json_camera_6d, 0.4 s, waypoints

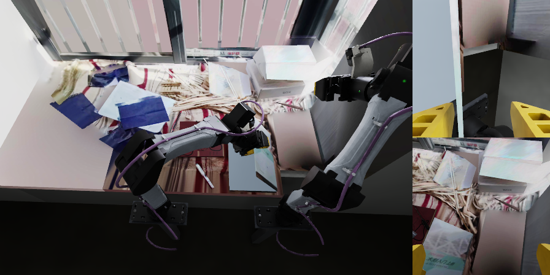R 362 -151 662, -21 -32 93, 97 -16 16, 89. L 190 36 835, 73 32 60, 68 -40 -61, 43. Camera 907, 0 -51 -86
{"right": {"position": [0.362, -0.151, 0.662], "rotation": [-0.097, -0.935, -0.341, 0.974, -0.160, 0.162], "gripper": 0.089}, "left": {"position": [0.190, 0.036, 0.835], "rotation": [-0.043, -0.858, 0.511, 0.683, -0.398, -0.612], "gripper": 0.043}}

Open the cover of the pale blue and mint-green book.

{"right": {"position": [0.378, -0.156, 0.656], "rotation": [-0.102, -0.929, -0.356, 0.986, -0.142, 0.088], "gripper": 0.090}, "left": {"position": [0.189, 0.033, 0.831], "rotation": [-0.056, -0.859, 0.509, 0.696, -0.399, -0.597], "gripper": 0.042}}
